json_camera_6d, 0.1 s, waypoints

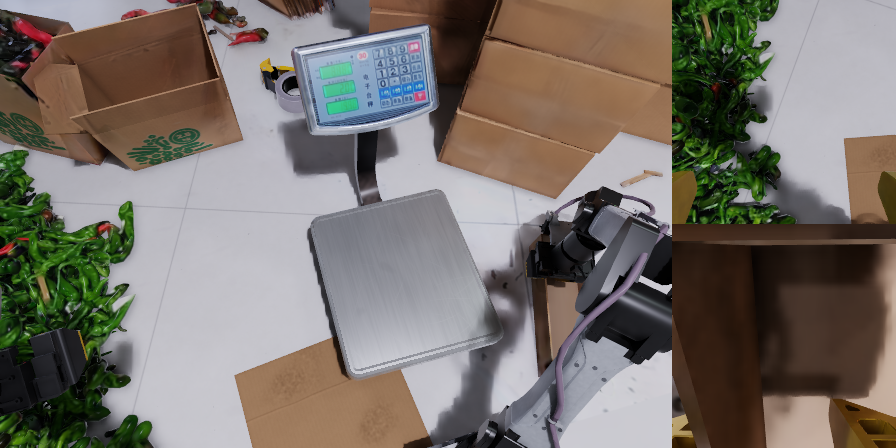R 450 108 898, 2 46 89, 99 11 -8, 41. L -359 156 480, -13 -2 99, 96 -26 12, 94. Camera 896, -2 -45 -89
{"right": {"position": [0.450, 0.108, 0.898], "rotation": [0.139, -0.883, 0.449, 0.990, 0.114, -0.081], "gripper": 0.041}, "left": {"position": [-0.359, 0.156, 0.480], "rotation": [-0.254, -0.966, -0.051, 0.959, -0.258, 0.120], "gripper": 0.094}}

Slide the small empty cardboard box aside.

{"right": {"position": [0.502, 0.112, 0.894], "rotation": [0.237, -0.865, 0.443, 0.971, 0.206, -0.118], "gripper": 0.040}, "left": {"position": [-0.359, 0.156, 0.480], "rotation": [-0.253, -0.966, -0.052, 0.959, -0.258, 0.120], "gripper": 0.094}}
